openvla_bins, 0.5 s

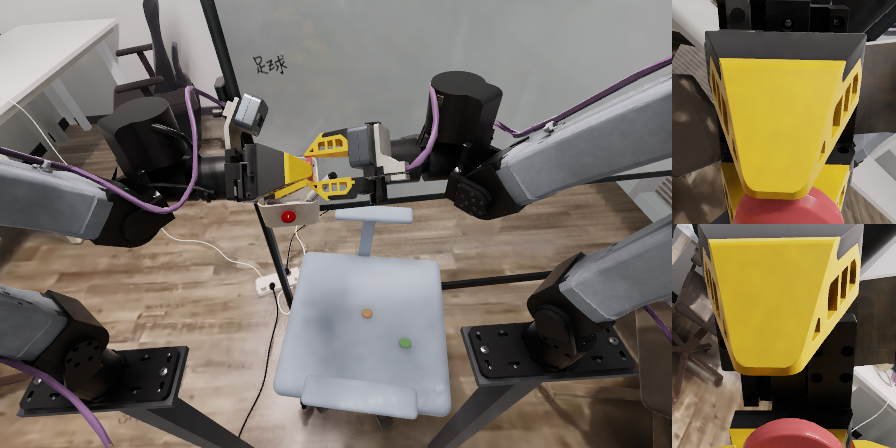R -28 -71 432, -100 9 2, -9 -99 -5, 30. L -41 -66 433, 100 -6 1, 1 4 -100, 68. Camera 1418, -6 -66 -75

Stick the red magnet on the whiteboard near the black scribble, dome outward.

128 128 128 128 128 128 61 128 128 128 128 128 128 173
